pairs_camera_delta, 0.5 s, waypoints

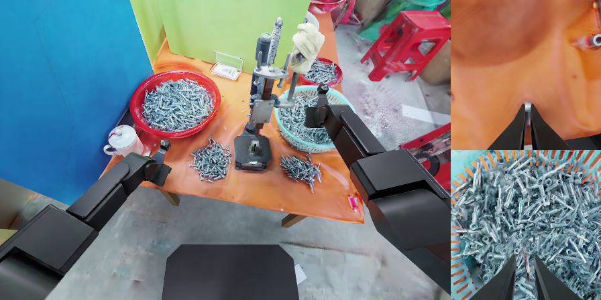R 316 -113 744, 0 -7 100, 100 1 0, 20. L -220 89 711, 10 28 96, 91 36 -20, 6. Base. Camera 674, 0 -50 -87

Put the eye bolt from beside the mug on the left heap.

R: position x=-20 y=-11 z=-40 rotation rx=+0.8 ry=-0.2 rz=-0.1 grip=+1 | L: position x=+10 y=-29 z=-30 grip=-6 | base forward=-1 left=+0 turn_left=+0.0
